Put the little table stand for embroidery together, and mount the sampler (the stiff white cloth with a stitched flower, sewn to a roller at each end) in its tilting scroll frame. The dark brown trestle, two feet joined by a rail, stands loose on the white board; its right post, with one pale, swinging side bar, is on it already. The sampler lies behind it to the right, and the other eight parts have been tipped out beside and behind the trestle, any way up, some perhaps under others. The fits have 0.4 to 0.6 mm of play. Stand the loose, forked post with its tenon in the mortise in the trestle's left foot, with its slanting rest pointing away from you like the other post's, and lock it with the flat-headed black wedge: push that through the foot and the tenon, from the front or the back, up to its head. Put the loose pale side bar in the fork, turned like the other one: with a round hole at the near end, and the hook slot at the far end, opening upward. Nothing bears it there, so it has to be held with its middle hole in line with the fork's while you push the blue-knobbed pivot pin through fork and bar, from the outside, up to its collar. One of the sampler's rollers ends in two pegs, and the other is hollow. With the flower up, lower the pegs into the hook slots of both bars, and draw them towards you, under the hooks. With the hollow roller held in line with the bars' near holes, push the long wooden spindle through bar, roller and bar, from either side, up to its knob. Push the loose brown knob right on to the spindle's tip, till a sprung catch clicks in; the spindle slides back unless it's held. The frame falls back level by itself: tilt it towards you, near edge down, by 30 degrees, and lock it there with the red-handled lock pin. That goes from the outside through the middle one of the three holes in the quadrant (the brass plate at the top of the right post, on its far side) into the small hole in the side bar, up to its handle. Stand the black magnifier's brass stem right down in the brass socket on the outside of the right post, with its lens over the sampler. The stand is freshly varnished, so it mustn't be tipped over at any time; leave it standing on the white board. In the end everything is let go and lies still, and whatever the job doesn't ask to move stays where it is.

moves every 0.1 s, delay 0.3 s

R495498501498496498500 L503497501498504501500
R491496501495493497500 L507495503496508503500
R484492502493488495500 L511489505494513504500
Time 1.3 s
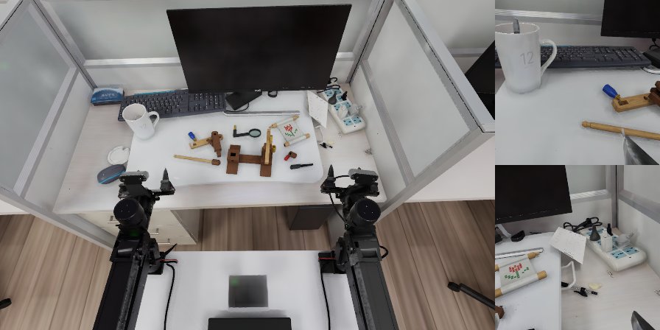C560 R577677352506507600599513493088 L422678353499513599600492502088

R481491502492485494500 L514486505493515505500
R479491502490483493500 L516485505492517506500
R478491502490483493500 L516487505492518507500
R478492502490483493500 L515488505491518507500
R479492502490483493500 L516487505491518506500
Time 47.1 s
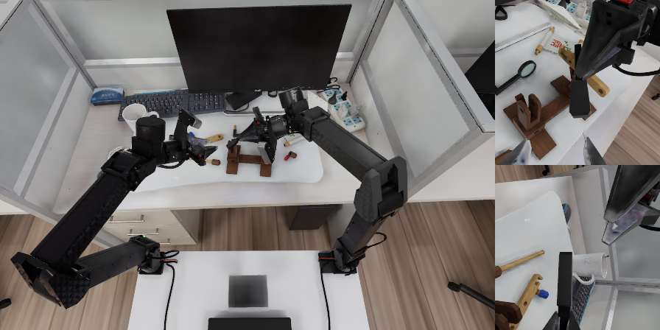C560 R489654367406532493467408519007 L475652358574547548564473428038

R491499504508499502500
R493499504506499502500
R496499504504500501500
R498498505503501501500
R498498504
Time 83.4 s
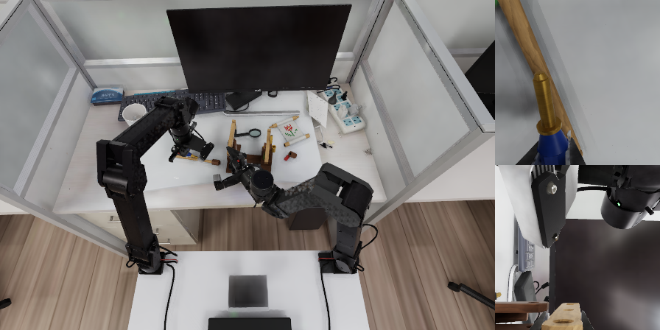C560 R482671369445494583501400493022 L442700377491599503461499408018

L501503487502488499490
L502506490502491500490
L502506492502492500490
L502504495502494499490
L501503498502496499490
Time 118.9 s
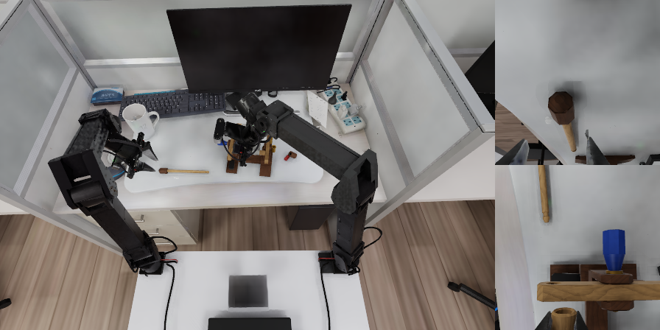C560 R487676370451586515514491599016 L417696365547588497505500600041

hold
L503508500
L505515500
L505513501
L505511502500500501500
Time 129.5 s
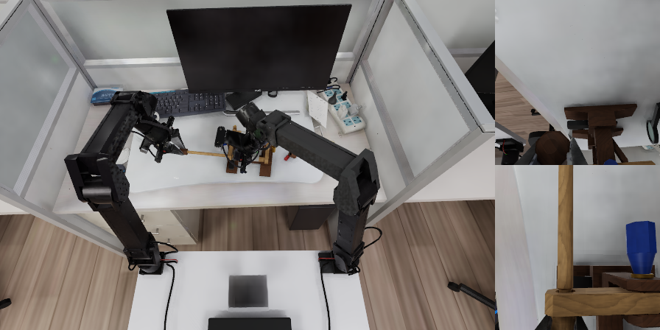C560 R487683368450586513514493599016 L444684370549587493515499599020

L512501498
L517502498
L518501498
L516501498
L514501498
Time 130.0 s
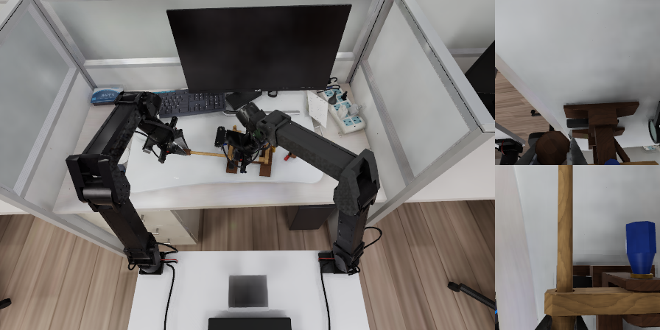C560 R487683368450586513514493599016 L448684370549587493515499599020

L509501499
L507501499
L508501499499499498490
L509501499
L510501499
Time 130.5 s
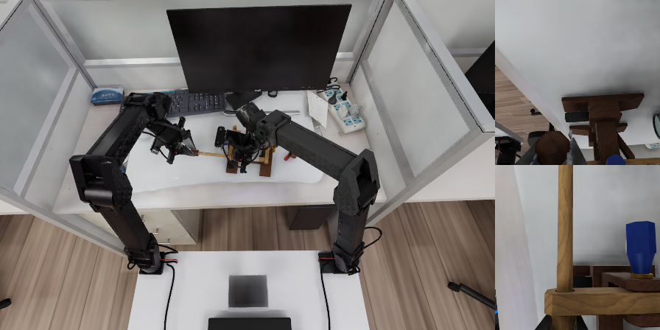C560 R487683368450586513514493599016 L453684369549587493515499599020

L510500499
L507500500
L504500500
L503500500
L503500500
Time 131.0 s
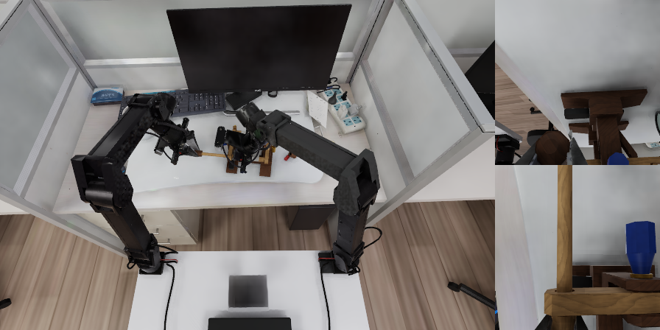C560 R487683368450586513514493599016 L457684368549587493515500599020

L502500500
L502500500
L502500500
hold
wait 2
L508500500
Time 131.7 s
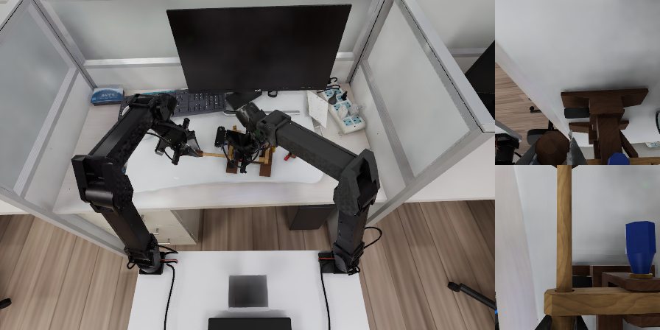C560 R487683368450586513514493599016 L457684368549587493514500599020

L514500499500500500490
L519500499
L519500498
L517500498
L516500499
L510500499
L509500499
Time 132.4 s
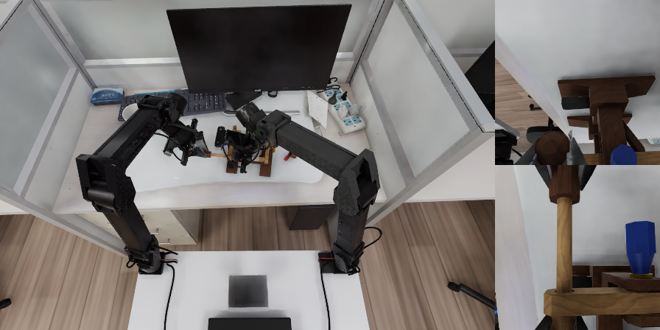C560 R487683368450586513514493599016 L465684367550586493515500599020

L509500499
L509500500
L507500500
L506500500
L508500500
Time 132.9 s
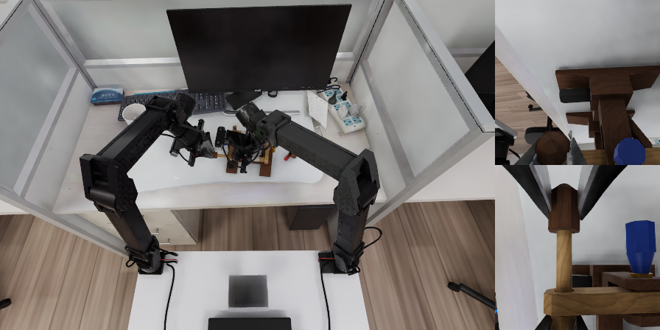C560 R487683368450586513514493599016 L469684367549587493514500599020

L508500500
L508500500
L508500500
L506500500
L505500500
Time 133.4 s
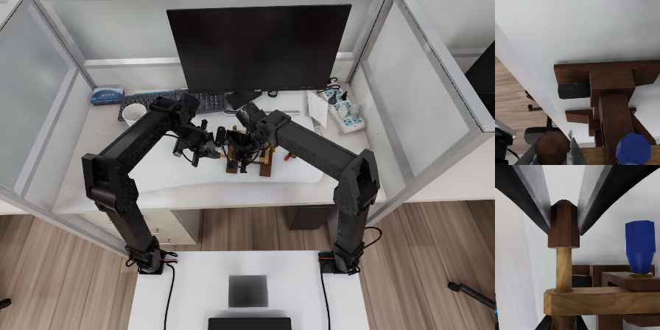C560 R487683368450586513514493599016 L472684366549587493514500599020

L505500500
L505500500
L505500500
L505500500
L505500500
L502499500
hold
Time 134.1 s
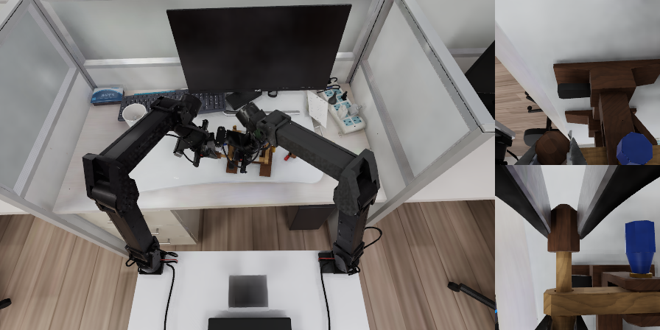C560 R487683368450586513514493599016 L473684366549587493514500599020

hold
R500500500500499501517
R500500500500499500517
R501500500500499500513
R502500501
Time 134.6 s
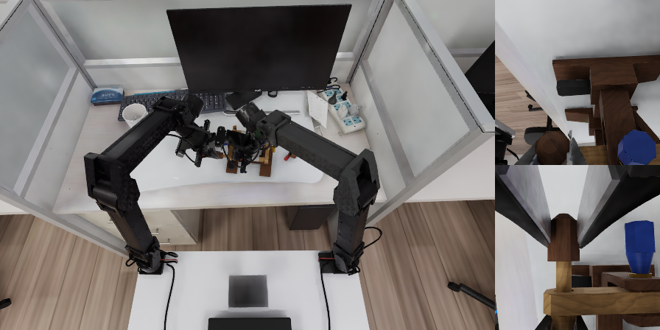C560 R487683368450586513514493599017 L474684366549587493514500599020

R502500501
R502500501
hold
R508491499
R514482499501501500500
R524477496501501503500
R530476494501500505500
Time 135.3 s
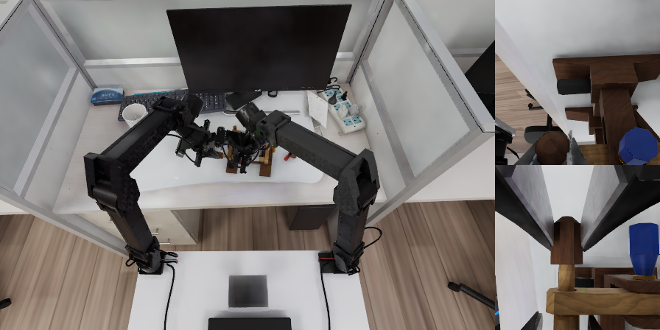C560 R486683367450586512513494599031 L474684366550587493514500599020

R526483494500499505500
R528490494499498506510 L501501500
R532495494499497508510 L503500500501500501490
R536494495500497510506 L504500500
R521495497501498507500 L503500500
